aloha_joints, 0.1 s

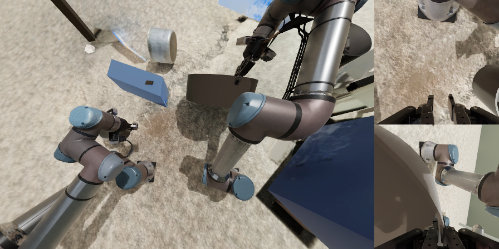R joints 77 -53 40 -16 -78 -98, 489 -221 396, -78 41 -47, -52 -2 85, 6. L joints 64 -131 134 -97 -86 -33, 272 332 217, 10 2 -99, -12 99 1, 26. Camera 152 -31 837, 25 5 -97, 6 -100 -4
[1.109, -2.293, 2.347, -1.695, -1.509, -0.567, 0.30, 1.339, -0.926, 0.703, -0.272, -1.361, -1.707, 0.06]

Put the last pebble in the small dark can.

[1.015, -2.300, 2.328, -1.660, -1.512, -0.617, 0.30, 1.339, -0.923, 0.708, -0.280, -1.358, -1.707, 0.00]
